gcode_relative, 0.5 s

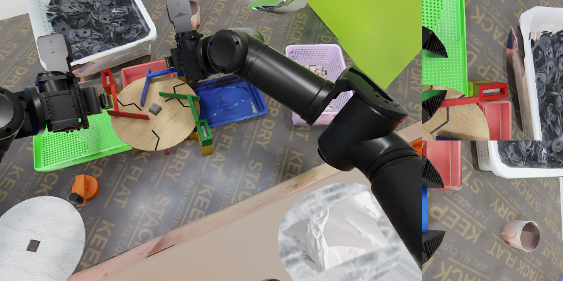R 717 -99 93, 67 -4 -74, -6 -100 0, 56. L 627 158 117, 53 -5 -85, -10 -99 0, 44. Camera 169 21 705, 41 -15 -90, -34 -94 0

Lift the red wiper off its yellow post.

T1 G91 G1 X0.1 Y-0.1 Z-0.9 A0.1 B-0.1 C-0.2 S15.4
T2 G91 G1 X68.3 Y-39.0 Z20.1 A-0.4 B-4.7 C1.3 S44.6
